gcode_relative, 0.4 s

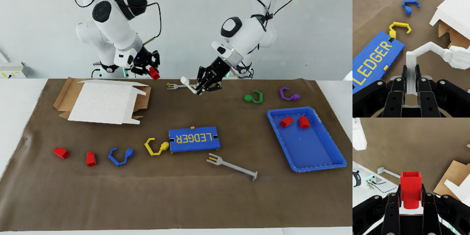R 344 -117 240, -20 40 -90, 25 -86 -44, 32. L 431 77 212, 32 -63 -70, -82 -56 13, 14. Camera 1041 -46 876, -58 3 -82, 2 100 2

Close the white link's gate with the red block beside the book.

T1 G91 G1 X-8.1 Y38.9 Z2.3 A6.4 B1.0 C2.8 S0.3
T2 G91 G1 X0.0 Y-0.3 Z-0.3 A0.0 B0.0 C0.0 S0.2
